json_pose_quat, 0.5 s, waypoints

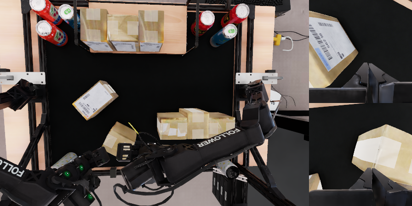R -202 24 179, -20 36 -91, 18 93 32, 0. L -241 192 135, -4 -22 -98, -45 87 -18, 0. Camera 6 6 751, -8 -7 -99, 0 -100 7
{"right": {"position": [-0.202, 0.024, 0.179], "rotation": [0.116, -0.070, -0.975, -0.175], "gripper": 0.000}, "left": {"position": [-0.241, 0.192, 0.135], "rotation": [0.045, 0.229, -0.967, 0.102], "gripper": 0.000}}

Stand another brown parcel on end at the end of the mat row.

{"right": {"position": [-0.149, 0.041, 0.173], "rotation": [0.326, -0.419, -0.847, -0.026]}, "left": {"position": [-0.264, 0.161, 0.127], "rotation": [-0.098, 0.330, -0.915, 0.210]}}
